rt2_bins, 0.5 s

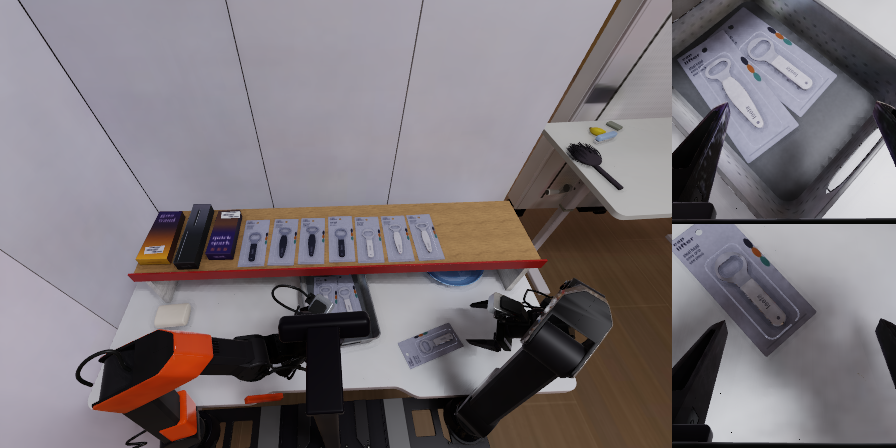R 182 -360 90, 33 69 -65, 91 -42 2, 92. L 206 -10 111, 66 -51 -56, -62 -79 -1, 92. Camera -106 -14 840, 64 -2 -77, -5 -100 -1

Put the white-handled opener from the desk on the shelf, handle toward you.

0 123 141 121 129 127 159 0 136 184 135 128 131 165 1
